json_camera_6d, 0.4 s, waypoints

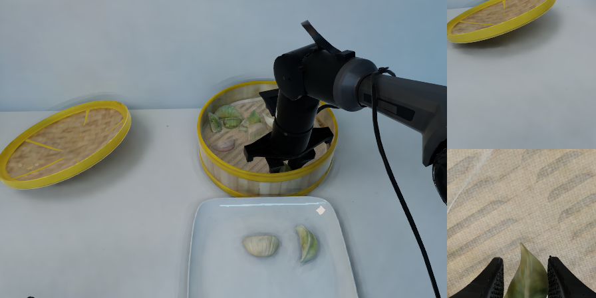R 103 35 646, 0 62 79, 96 -21 17, 29. L -267 172 403, 4 -41 91, 100 7 -1, 99. Camera 533, -4 -69 -72
{"right": {"position": [0.103, 0.035, 0.646], "rotation": [-0.271, -0.758, 0.593, 0.963, -0.213, 0.167], "gripper": 0.029}, "left": {"position": [-0.267, 0.172, 0.403], "rotation": [0.064, -0.909, -0.413, 0.997, 0.073, -0.007], "gripper": 0.099}}

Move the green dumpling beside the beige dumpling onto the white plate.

{"right": {"position": [0.104, 0.033, 0.646], "rotation": [-0.276, -0.758, 0.591, 0.961, -0.221, 0.165], "gripper": 0.021}, "left": {"position": [-0.267, 0.172, 0.403], "rotation": [0.063, -0.909, -0.413, 0.997, 0.073, -0.007], "gripper": 0.099}}
